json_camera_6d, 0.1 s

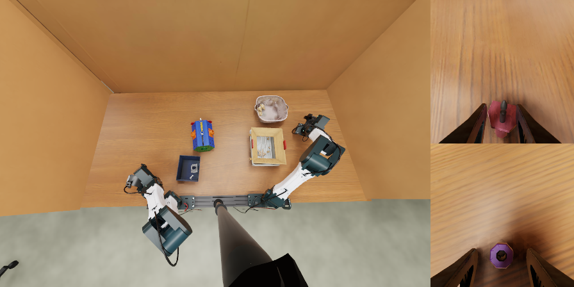R 566 -96 976, 19 -22 96, 94 32 -11, 49. L -416 238 835, -67 27 69, 13 -88 47, 28. Camera 896, 0 -35 -94
{"right": {"position": [0.566, -0.096, 0.976], "rotation": [0.281, -0.923, -0.265, 0.942, 0.318, -0.111], "gripper": 0.049}, "left": {"position": [-0.416, 0.238, 0.835], "rotation": [-0.732, -0.401, -0.552, 0.129, -0.875, 0.466], "gripper": 0.028}}

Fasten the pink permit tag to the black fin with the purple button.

{"right": {"position": [0.567, -0.095, 0.979], "rotation": [0.285, -0.924, -0.256, 0.941, 0.321, -0.112], "gripper": 0.050}, "left": {"position": [-0.417, 0.236, 0.834], "rotation": [-0.729, -0.401, -0.555, 0.135, -0.879, 0.458], "gripper": 0.028}}
